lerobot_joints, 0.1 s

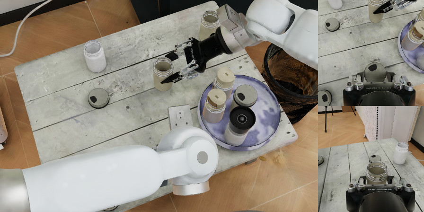R joints -7 50 -37 68 39 -14 -52, 609 -61 415, 21 78 -58, 97 -26 0, 51. L joints -27 -63 83 -117 -145 4 -67, 411 -2 401, 39 -10 -92, -27 -96 0, 56. Camera 123 156 1265, 42 -18 -89, -39 -92 0
{"right_j1.pos": -7.4, "right_j2.pos": 50.5, "right_j3.pos": -37.4, "right_j4.pos": 67.6, "right_j5.pos": 39.1, "right_j6.pos": -14.4, "right_j7.pos": -51.9, "right_grip.pos": 50, "left_j1.pos": -27.3, "left_j2.pos": -62.9, "left_j3.pos": 83.0, "left_j4.pos": -117.1, "left_j5.pos": -144.6, "left_j6.pos": 4.0, "left_j7.pos": -66.5, "left_grip.pos": 55}

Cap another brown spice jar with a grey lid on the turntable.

{"right_j1.pos": -8.9, "right_j2.pos": 48.1, "right_j3.pos": -36.9, "right_j4.pos": 72.1, "right_j5.pos": 39.8, "right_j6.pos": -15.2, "right_j7.pos": -50.2, "right_grip.pos": 10, "left_j1.pos": -29.4, "left_j2.pos": -63.6, "left_j3.pos": 81.2, "left_j4.pos": -116.3, "left_j5.pos": -144.6, "left_j6.pos": 4.7, "left_j7.pos": -66.8, "left_grip.pos": 15}
